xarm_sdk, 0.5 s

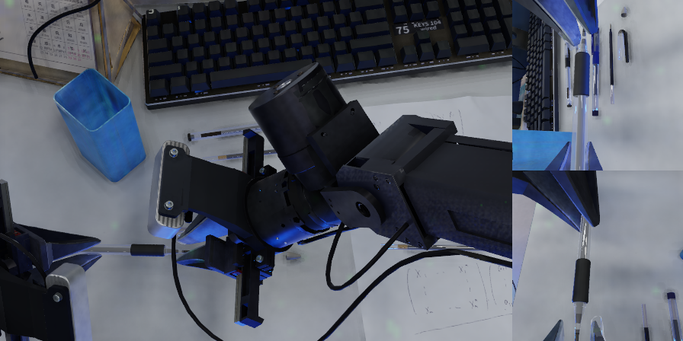R 289 96 100, 1 76 -65, 100 -2 0, 18. L 290 190 97, 56 -68 -47, -63 2 -78, 10. Camera -5 0 715, 52 5 -85, 1 -100 -6
right.set_servo_cartesian([289.0, 96.0, 100.2, -179.6, -49.8, 88.6])
right.set_gripper_position(172)
left.set_servo_cartesian([289.8, 190.1, 97.2, -121.4, -24.7, -126.2])
left.set_gripper_position(95)

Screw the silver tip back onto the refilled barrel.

right.set_servo_cartesian([296.1, 44.3, 83.7, -178.8, -50.6, 87.4])
right.set_gripper_position(174)
left.set_gripper_position(0)
